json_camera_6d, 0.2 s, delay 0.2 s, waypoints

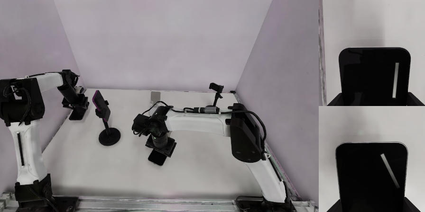R 11 194 687, 7 58 81, 89 33 -31, 71. L -459 9 886, -3 55 84, 100 -1 4, 72. Camera 672, 2 -75 -66
{"right": {"position": [0.011, 0.194, 0.687], "rotation": [0.442, -0.749, 0.493, 0.894, 0.326, -0.307], "gripper": 0.071}, "left": {"position": [-0.459, 0.009, 0.886], "rotation": [-0.029, -0.836, 0.547, 0.999, -0.009, 0.038], "gripper": 0.072}}

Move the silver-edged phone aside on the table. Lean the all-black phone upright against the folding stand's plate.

{"right": {"position": [-0.009, 0.221, 0.687], "rotation": [0.497, -0.721, 0.483, 0.866, 0.377, -0.328], "gripper": 0.029}, "left": {"position": [-0.459, 0.015, 0.888], "rotation": [-0.030, -0.830, 0.556, 0.999, -0.012, 0.036], "gripper": 0.031}}
